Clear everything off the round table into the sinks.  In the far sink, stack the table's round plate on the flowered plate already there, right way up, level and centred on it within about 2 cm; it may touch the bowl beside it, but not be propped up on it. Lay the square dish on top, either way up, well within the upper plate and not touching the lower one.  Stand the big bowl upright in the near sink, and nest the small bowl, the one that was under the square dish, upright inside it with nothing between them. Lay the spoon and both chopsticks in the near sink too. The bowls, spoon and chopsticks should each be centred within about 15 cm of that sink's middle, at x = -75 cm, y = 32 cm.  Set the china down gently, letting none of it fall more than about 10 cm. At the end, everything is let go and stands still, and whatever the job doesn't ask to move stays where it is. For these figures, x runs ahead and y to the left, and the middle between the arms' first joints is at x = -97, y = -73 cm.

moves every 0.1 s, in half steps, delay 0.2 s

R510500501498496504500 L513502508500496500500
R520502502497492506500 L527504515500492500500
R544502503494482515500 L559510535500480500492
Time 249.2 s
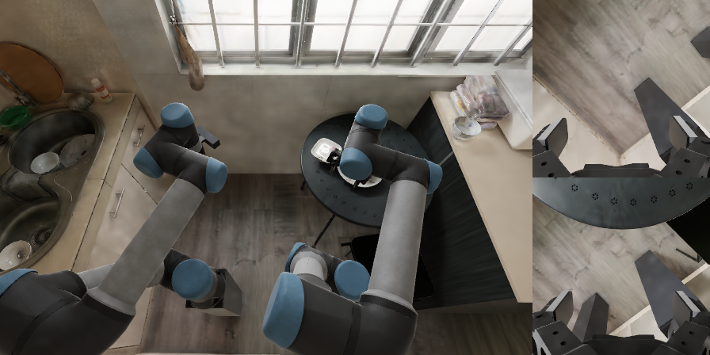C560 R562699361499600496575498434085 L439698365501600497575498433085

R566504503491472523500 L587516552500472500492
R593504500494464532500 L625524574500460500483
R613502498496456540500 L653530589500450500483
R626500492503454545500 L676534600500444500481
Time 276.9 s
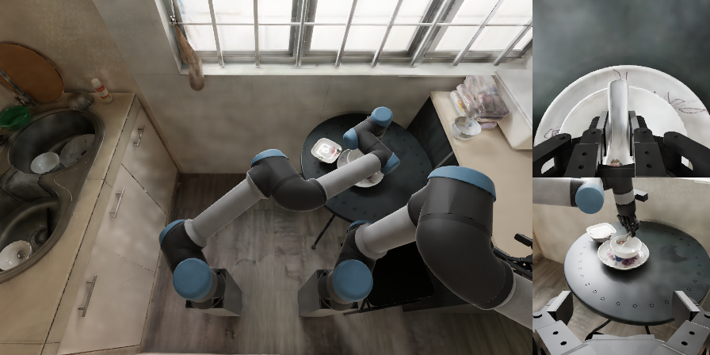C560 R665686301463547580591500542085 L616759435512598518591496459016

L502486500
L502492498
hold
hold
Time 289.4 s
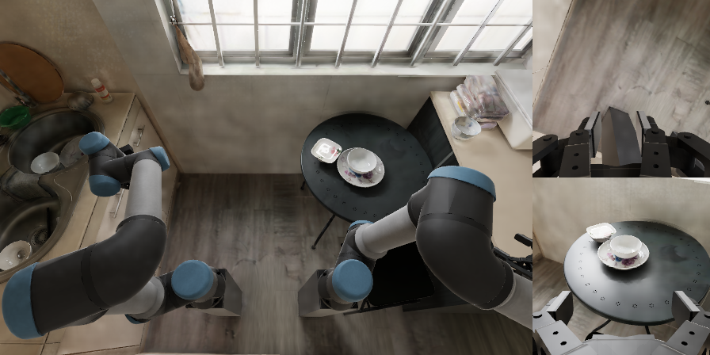C560 R665686301463547580591500542085 L379728373513599503590487542031

L752500554505498494500
L752502554505500494500
L752502554505500494500
L752502552505500492500
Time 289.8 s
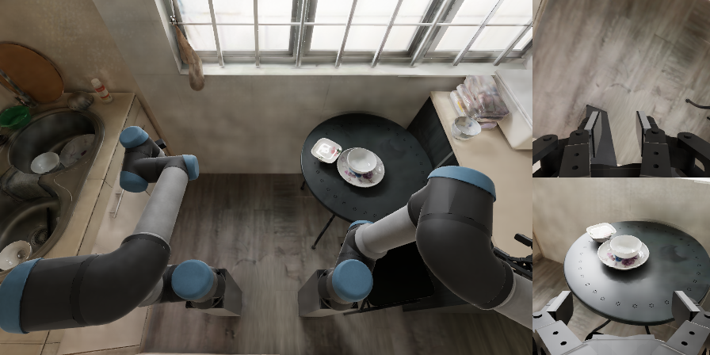C560 R665686301463547580591500542085 L409728379515599504589485543031

L752502550505500492500
L754504546505500492500
L755504544505498492500
L755504542505498492500
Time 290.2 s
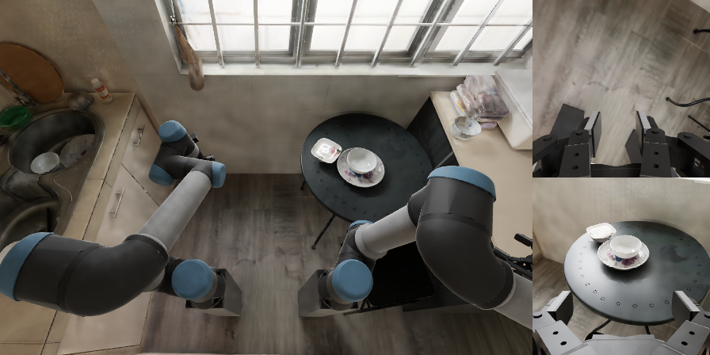C560 R665686301463547580591500542085 L438729386517598506589482543031

L757502543505498492500
L757504543505500494500
L757506543505500494500
L757510545505500494500
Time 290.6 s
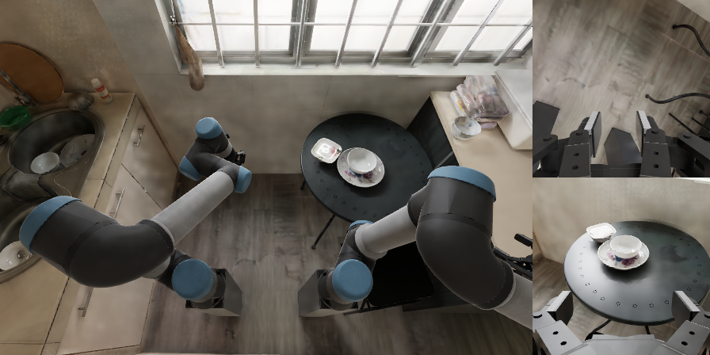C560 R665686301463547580591500542085 L468730391519598507588479543031

L757514545505500492500
L755520544505500492500
L755524544505498492500
L753532544505498492500
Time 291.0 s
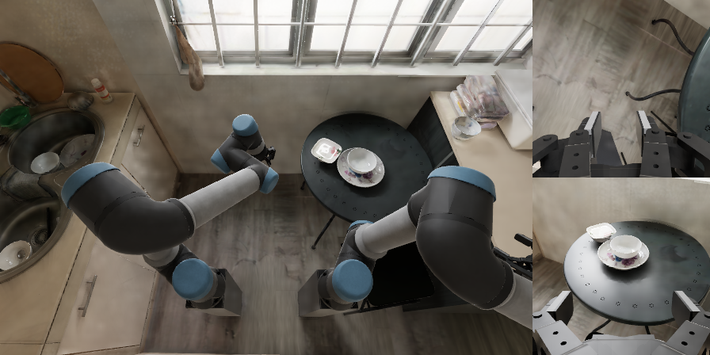C560 R665686301463547580591500542085 L498732397521597509587477543031

L750536546505498492500
L748542546505500492500
L746546547505500492500
L744548547505500492500
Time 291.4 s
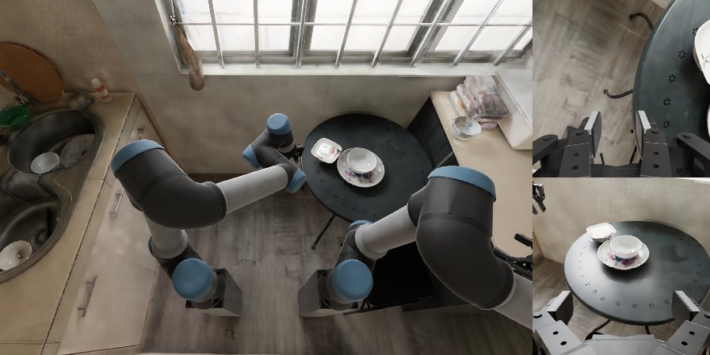C560 R665686301463547580591500542085 L527736402523597510586474543031

L744550547505500494500
L740552547505500494500
L739552545505500494500
L719548540505500494500
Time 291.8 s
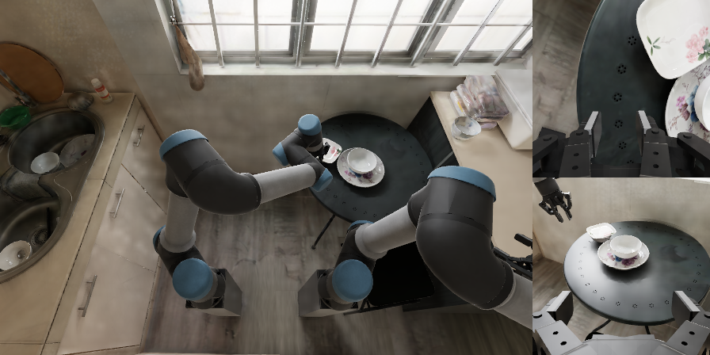C560 R665686301463547580591500542085 L555742408526596512586472543031

L699544536503500494500
L660534528
L626528522
L585518513
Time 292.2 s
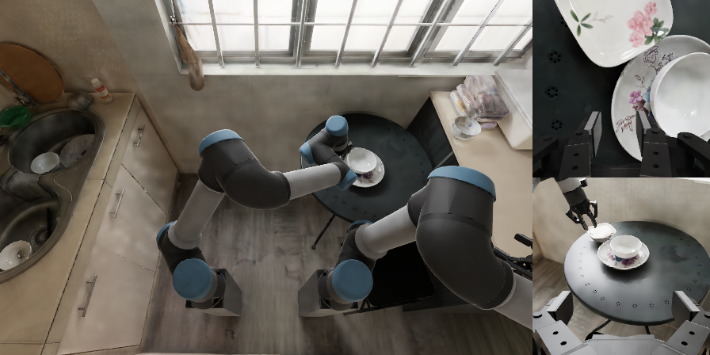C560 R665686301463547580591500542085 L581748413527595514585469543031

L553510508
L532504502
L518500500
L510498497
